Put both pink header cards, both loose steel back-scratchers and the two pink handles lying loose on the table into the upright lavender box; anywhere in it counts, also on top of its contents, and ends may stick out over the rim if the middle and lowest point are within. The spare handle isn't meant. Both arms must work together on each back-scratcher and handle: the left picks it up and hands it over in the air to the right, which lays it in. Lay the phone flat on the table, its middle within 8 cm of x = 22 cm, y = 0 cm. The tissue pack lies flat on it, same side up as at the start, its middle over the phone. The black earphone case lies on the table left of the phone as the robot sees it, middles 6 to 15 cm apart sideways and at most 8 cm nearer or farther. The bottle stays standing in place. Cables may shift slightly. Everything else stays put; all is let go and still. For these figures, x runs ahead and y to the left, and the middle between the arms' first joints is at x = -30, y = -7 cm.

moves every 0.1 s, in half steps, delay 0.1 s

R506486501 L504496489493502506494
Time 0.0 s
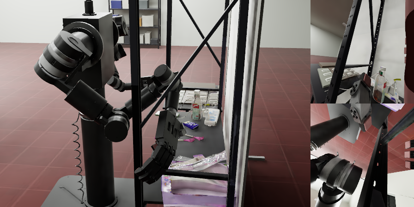C520 R493669581502600502428502431117e458645608 L514671815577563491437578505122e413636885

R513472502 L506492478486502511494
R525448503 L512484457473504520500e476508484
R534432505500498498500 L518480437461506530500e471514477
R545446532496484493489 L520474435458506533494
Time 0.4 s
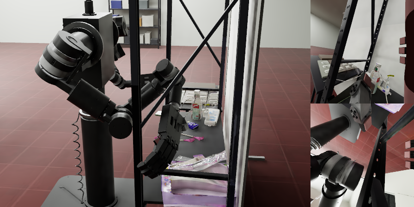C520 R496661581501600502428502431117e462641609 L516669808568570479428569496116e411637883

R551466559495470487489 L521472431456508533494
R556486585494458483485 L523474424456506535500
R561500598494452481484 L525478422454506536500e484542440
R557504603496450478487 L525488411452506536500
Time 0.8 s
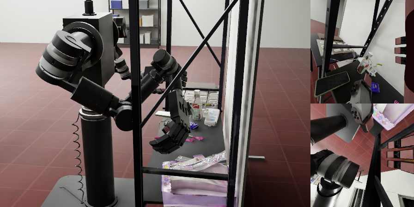C520 R508655595512599500448506415089e463638618 L521665792547574452412543481110e411642877

R557506603498452478484e477512527 L526498405455504538500
R554512597507458474494e481516508 L531506390455506542500
R555512589514462469491 L534512385459506539500
R550518588524468467496 L532514387460506537500
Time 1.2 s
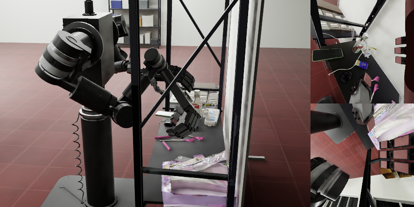C520 R521657616530595509481515403065e458641624 L526666771523565427403508476110e425650868

R548522586530472467494 L531516390460506537500
R549524582532472467496e472534463 L523512422473504526500
R549524580532472467494e471536449 L515506452485502517500
R548524576530472465496 L508504478493500507500
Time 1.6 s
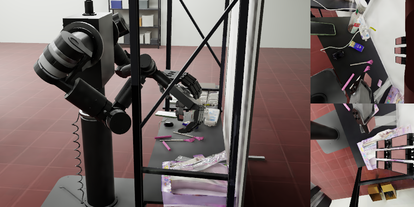C520 R532661636548578539510539408054e450648620 L532669752507549413404480480110e441655858

R546526578530472465493 L503498493
R546526574529474470495
R545526571529474470494
R530520549520482478500
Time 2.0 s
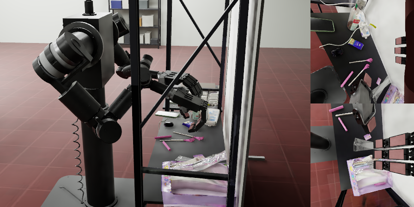C520 R543666654555552566540553425042e441655611 L532669750507548412404478481110e443655856

R516516527510488488500
R509506513505494495500
hold
hold
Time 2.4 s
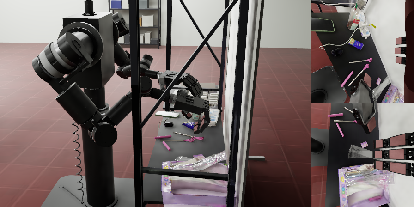C520 R547668659554542573549555432042e438658606 L532669750507548412404478481110e442656856

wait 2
L494516483504500499481
L487532468508498498481
L475558436515496495460
L465582409523494491460
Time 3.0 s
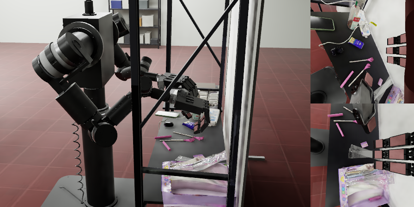C520 R547668659554542573549555432042e438658606 L531675745509552415404481478066e439658848

L456590395525494493505
L456592393525494493500e445522360
L456592393525494491500e452508361
L458588394527494491500
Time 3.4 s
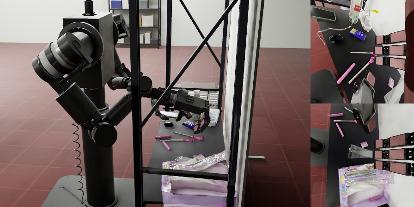C520 R547668659554542573549555432042e438658606 L523694725517566427405492470046e428665820

L464588411521494494500
L471582428517496493500
L486562462511500496500
L498544488
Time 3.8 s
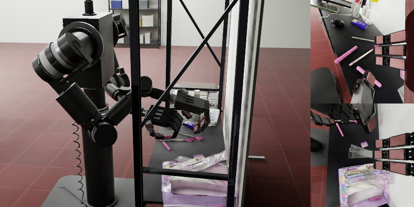C520 R547668659554542573549555432042e438658606 L516713708523575438406501466046e425663798

L502524500
L502504500e492498491
Le489498494
hold
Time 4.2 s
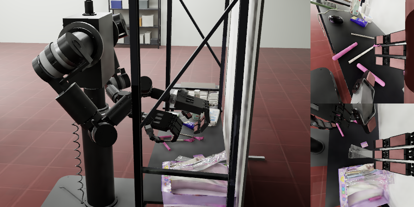C520 R547668659554542573549555432042e438658606 L516717707523576439406502467046e426663795

hold
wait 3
L500502498502500498500
L498504498505500497500
L498504498505500497500
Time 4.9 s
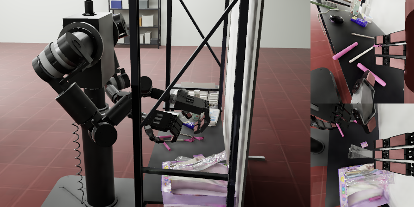C520 R547668659554542573549555432042e438658606 L516717707524576440406503467046e425663795

L500504498505500497500
L500504498507500496500e486494482
L499504496e482494481
L498504498502500498500
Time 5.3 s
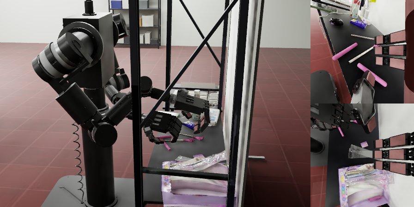C520 R547668659554542573549555432042e438658606 L516718707525578443406506467046e424662792

L498504498504500497500
L498504498
L500504498504500497500
L500504500
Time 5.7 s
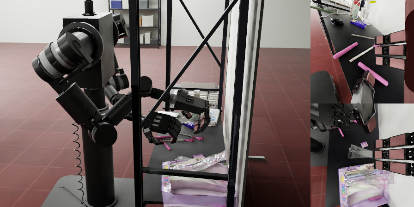C520 R547668659554542573549555432042e438658606 L516719707526579445406508467046e423662790

L500504498504500497500e489496488
L500504498e489494486
L498506498504500499500
hold
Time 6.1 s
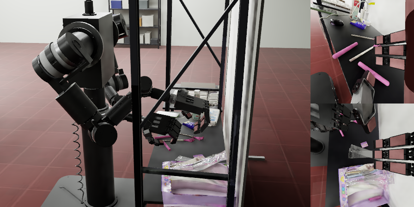C520 R547668659554542573549555432042e438658606 L516720707527580446406510467046e423661788

L500502498500500500496
L500504500
L500504500
L500504500
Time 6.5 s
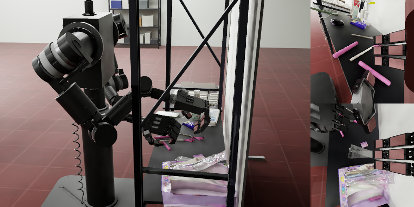C520 R547668659554542573549555432042e438658606 L516721707527580447406510467041e423661788

L500504500
L500504500e492496491
L500504498e492496489
L500504500
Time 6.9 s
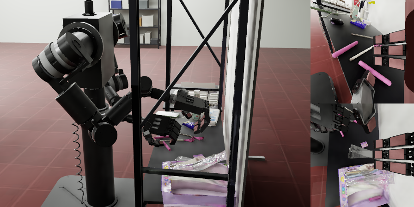C520 R547668659554542573549555432042e438658606 L516722706527580447406510467041e422660787

L500502500
L500504500
L500504500
L500504498
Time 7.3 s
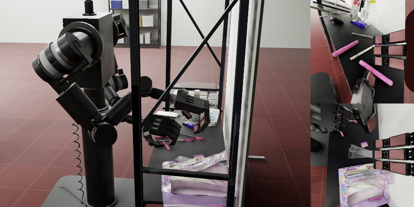C520 R547668659554542573549555432042e438658606 L516723707527580447406510467041e422660787

L500500500
L500500500
hold
hold
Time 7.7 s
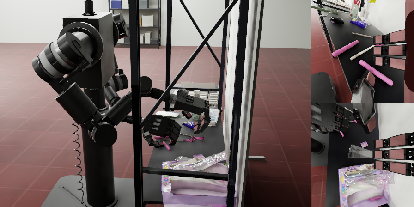C520 R547668659554542573549555432042e438658606 L516723707527580447406510467041e422660787

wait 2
L500504500495500503500
L500506500489500504500
L500510502481500508496
L500512502478500511500
L501510504485498507488
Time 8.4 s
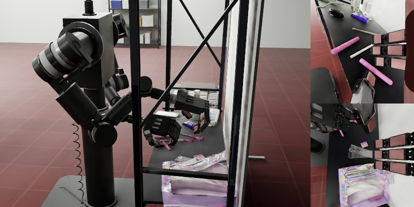C520 R547668659554542573549555432042e438658606 L516724706524575438406502466036e423661790

L498508502491498504487
L498504502494500501490
L500500502498500500486e489498498
L500498500e486496493
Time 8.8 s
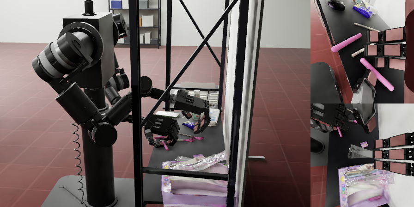C520 R547668659554542573549555432042e438658606 L516725707522571433406497466009e424662792

L498498500
L500474500
L500452500
L498456500
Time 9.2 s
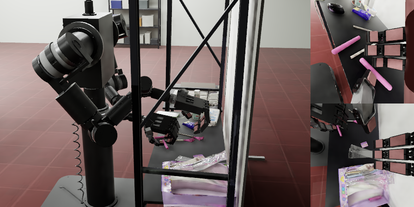C520 R547668659554542573549555432042e438658606 L516721707522572434406497466008e420662791

L498466500
L500482500
hold
hold
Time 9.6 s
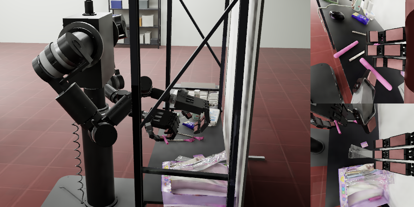C520 R547668659554542573549555432042e438658606 L516715707522571433406497466008e416661792

hold
R505498503508504498500 L508492498492496502500
R509496506516506499500 L518484496485492505500
R515494511532512498500 L536468495469482510500
R524490516548518494500 L549454492456474515500
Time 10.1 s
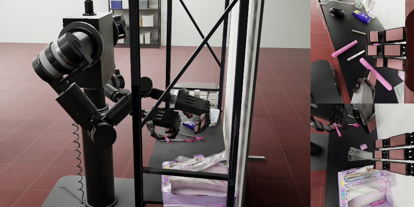C520 R548667660557534575547561437042e436658607 L518713706523565428408490461008e417661791

R526490515550518494500 L558446492452472516500
R525490513552520494500 L557444491450472514500e535496483
R525488513552520494500 L557444491450472514500e540496486
R525488513551520492500 L559444490450474514500
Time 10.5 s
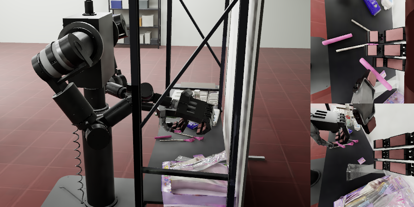C520 R554664664569500572544580458042e430659613 L530702704534539414421463452008e422659786

R528490517549520490500 L559442490448474515500
R525494522545518491500 L557442491448476515500
R522502549530512496500 L557440489448476515500e542490483
R521512575514506499500e523480544 L559440490446476515500e550490484
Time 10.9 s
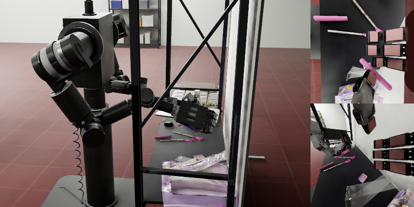C520 R560662668577472557545587482042e426657622 L542690702548508413436436458008e429657781

R519512594506502499500e538476537 L559438490448478515500
R518516598 L555440491450478516500
R515512587 L539456492464484511500
R513510573 L525472495479490506500e538498507
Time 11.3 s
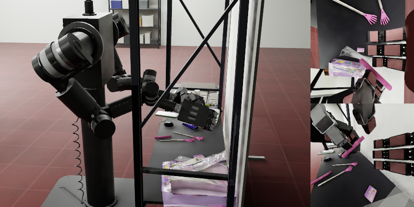C520 R565665687579469553545588485042e432652631 L554677700562483424449417477008e437654776

R509508555e540480508 L512488498490496502500e538506519
R506506542e540486496 L506496499
R506502519
R501498506
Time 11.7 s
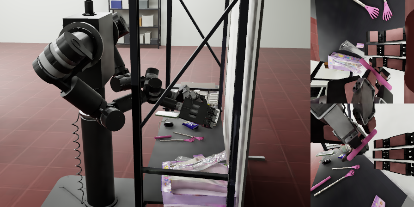C520 R566667697578469554545588485042e439648634 L556675699565479427451415481008e441654778

hold
hold
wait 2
R500500500500500500478
R500500500500500500478
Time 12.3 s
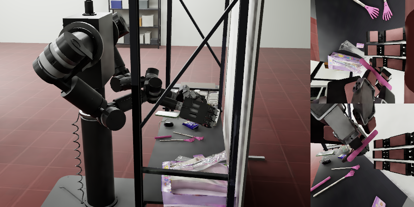C520 R566666698578469554545588485031e440648635 L556675699565479427451415481008e442654778

hold
hold
hold
hold
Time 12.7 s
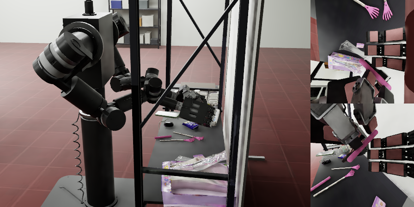C520 R566666698578469554545588485019e440648635 L556675699565479427451415481008e442654778

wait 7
R500502500500500500492
R502502500500500500492
hold
Re508502490
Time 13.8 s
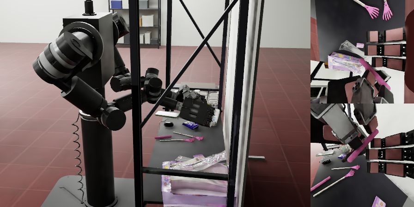C520 R567667698578469554545588485011e440648634 L556675699565479427451415481008e442654778

Re508502490
hold
hold
hold
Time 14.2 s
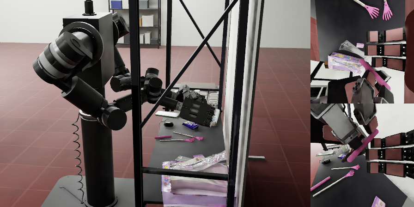C520 R567667698578469554545588485011e441648634 L556675699565479427451415481008e442654778

hold
hold
hold
hold
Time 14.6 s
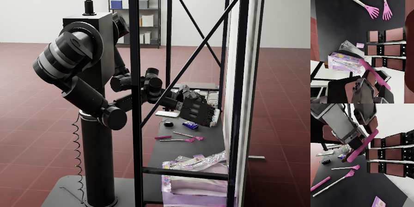C520 R567667698578469554545588485011e441648633 L556675699565479427451415481008e442654778

L500500500500500500515
L500498502500500500515
L500498502500500500518
Re515502483 L498500500500500500513e520504516
R499498496e518504476 L498490533500500500505e517518544
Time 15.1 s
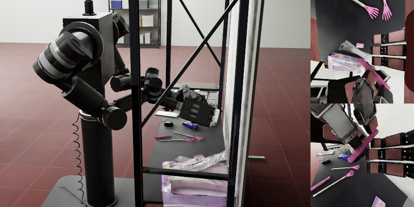C520 R567667698578469554545588485011e441648633 L556675700565479427451415481035e442655779

R500496490 L503474567
R492496453498500500500 L492490563509510492500
R485494417496500503500 L481506547517520484500
R483512393485504507500 L472522532526530478500
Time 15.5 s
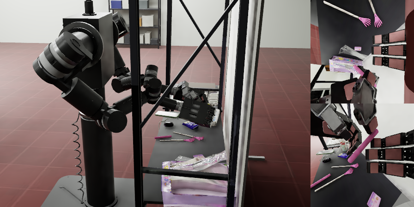C520 R566665691578470555545588483011e441651626 L555672710560480422446418480037e442659791

R480528382476506511500e491528424 L467530519531538473500e514522609
R477534378470508514500e495522424 L467534517533538473506
R479538376466508513500 L467534519533538473506
R479540376466506513500 L467534517533538471500
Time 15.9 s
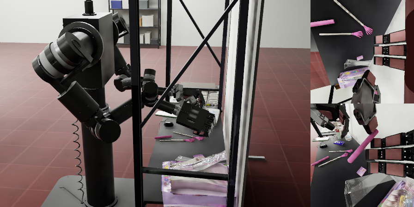C520 R562671665583488555537586463011e438657612 L549677714533491406425436481042e444663812

R477542376466506515500 L467534519533538471500
R477542376466506515500 L467536519531538473505
R477542376464506515500 L467536521531540473500
R477542376464508515500 L466536521529540472500
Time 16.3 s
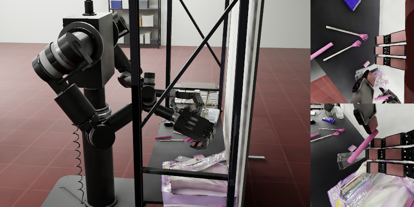C520 R557680637585512551525575439011e436659599 L542684717503510401409459493046e449662830

R477540378466508515500 L467534521527540472500
R478542382468506515500 L466538521529540472500e536478558
R479544384468506515500 L468536523529542472500
R483550407476504511500e485502468 L470534522530544467500
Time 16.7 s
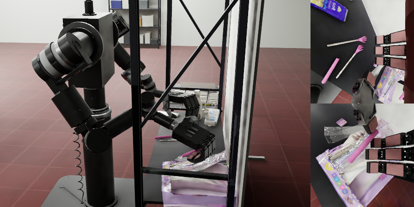C520 R553688610585534540514559420011e434660589 L534690720476531408404477517046e454658842

R488556431483504507500e483504479 L472534524528544468500e526482525
R489566457491502506500 L466538521523544471500
R493568477 L447548521522544467500e469516496
R494540491 L440550514519538474500e475510499
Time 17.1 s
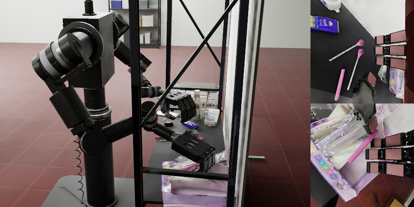C520 R551700597584541534510550414011e431660584 L532693724466548419407492535046e463653848

R496512499 L443548509518528486500e484506501
R498504502 L471530506509514496500
R497504505 L492504502
R497504505 L494500501
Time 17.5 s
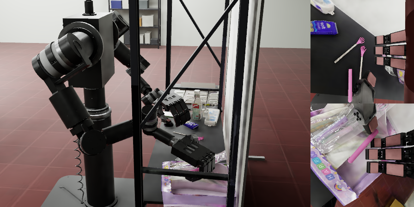C520 R551703596584542534510550414011e430661583 L526699725460558429412497547046e460655848

R498502502 L494500501
L494498501
L494498501
hold
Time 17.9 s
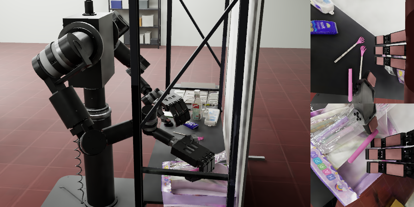C520 R550703596584542534510550414011e430661583 L525699726459557429412497548046e460654848

hold
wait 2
R500508502
R501518504
R501512504500502500515
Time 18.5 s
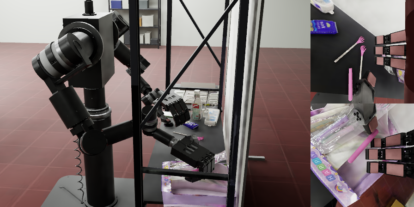C520 R551705596584542534510551414011e430661583 L525699726459557429412497548046e460654848

R500502502500502500515
R499482506500500500511
R496464509500500500506
R495434526502498500500
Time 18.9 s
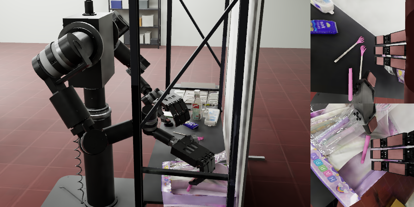C520 R550703597584542534509550414032e431661585 L525699726459557429412497548046e460654848

R493412538502496500500
R495416566502488498500
R494430591502480498500
R493444609502472500500
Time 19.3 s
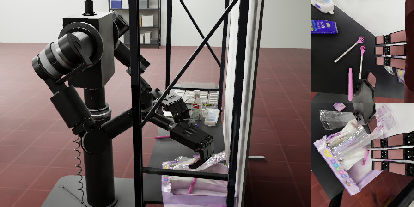C520 R549687608582542539515551415032e432660587 L525699726459557429412497548046e460654848

R493450620504468497500
R493452618504468497500
R493454616502470498500
R497464584502478498500
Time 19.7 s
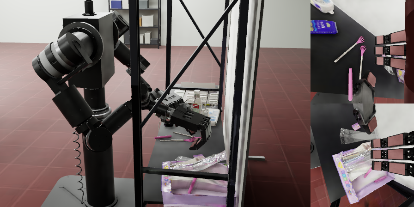C520 R547676633571541558535552422032e435660591 L525699726459557429412497548046e460654848

R499476553502486500500
R499490525
R499498506
hold
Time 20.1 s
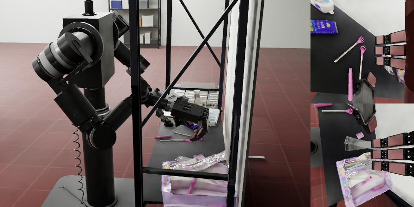C520 R547672643566540564542552425032e437659593 L525699726459557429412497548046e460654848

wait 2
L504500499500498500500e500500500
L513498504500496498500e500500500
L524494509500492498500e498500500
L535494513500486500500e498500500
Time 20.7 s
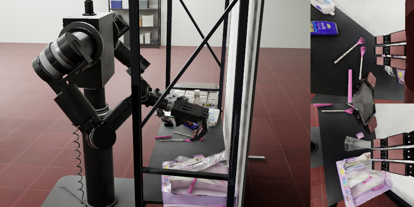C520 R547672643566540564542552425032e437659593 L527699726461557428411497546046e460654848

L542494518500484500500e498500500
L546496523502482500500e496502501
L548500527504480499500e496502501
L547504529503480504500e496500501
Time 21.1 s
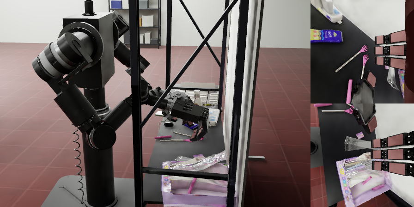C520 R547672643566540564542552425032e437659593 L537698731472559424406498534046e460654848

L541508533505482505500e496500501
L533512532507484505500e496500501
L524516528507486507500e496500501
L513518522508490509500e496500501
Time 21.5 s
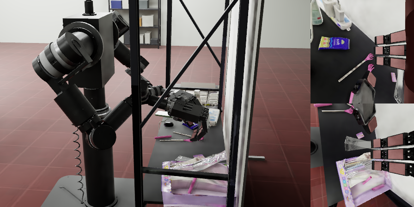C520 R547672643566540564542552425032e437659593 L545700738480562424402494521046e459655848

L501516516508496509500e496500501
L490516510508500509500e494500501
L482514504509504506500e494500501
L474508495507508505500e496500503
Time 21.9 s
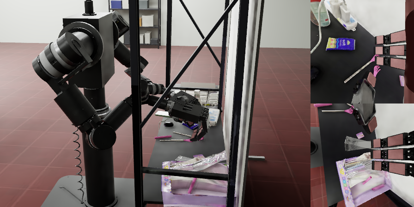C520 R547672643566540564542552425032e437659593 L545704741478566428402487518046e458655849

L469500488505512503500e495500503
L463494481504516501500e489504498
L463486477502518498500e480510492
L460482473501520494500e469514488
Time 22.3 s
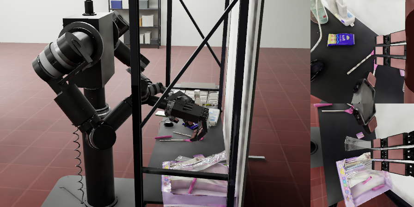C520 R547672643566540564542552425032e437659593 L538703738470566432405483526046e461653851

L453478469501522494500e467516486
L462472473498520492500e460518484
L468468474494518493500e451526477
L473470477495514495500e443530473
